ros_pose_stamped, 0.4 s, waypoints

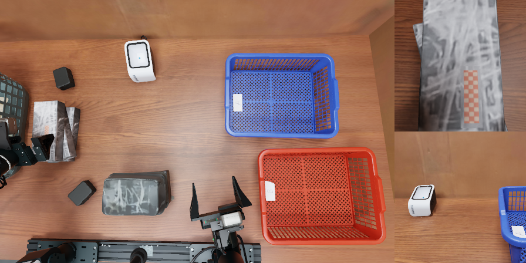R 242 -218 194, 98 20 0, 20 -97 -11, 97. L 358 307 141, 58 3 -81, 6 -100 0, 97. Camera 305 -196 699, 13 4 -99, 1 -100 -4
right_pose: {position: {x: 0.2420, y: -0.2182, z: 0.1944}, orientation: {x: -0.707, y: -0.032, z: -0.698, w: 0.110}}
right_gripper: {position: 0.0968}
left_pose: {position: {x: 0.3576, y: 0.3070, z: 0.1407}, orientation: {x: -0.951, y: -0.027, z: -0.307, w: 0.007}}
left_gripper: {position: 0.0974}

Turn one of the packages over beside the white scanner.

left_pose: {position: {x: 0.3472, y: 0.3055, z: 0.0935}, orientation: {x: -0.956, y: -0.030, z: -0.291, w: 0.009}}
